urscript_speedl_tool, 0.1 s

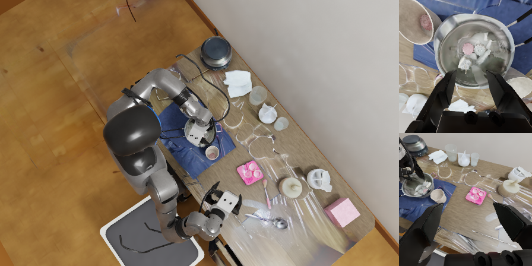R 101 977 2, 41 58 70, 85 3 -52, 82. L 12 1095 255, -1 100 0, -87 -1 49, 50. Camera 1182, 0 98 21, 100 0 0

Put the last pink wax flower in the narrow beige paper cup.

speedl(in_tool([0.000, 0.000, 0.000, 0.00, 0.00, 0.00]), a=5) # right
rq_move(0) # right
speedl(in_tool([0.014, 0.015, -0.003, 0.00, 0.02, -0.55]), a=5) # left
rq_move(100) # left
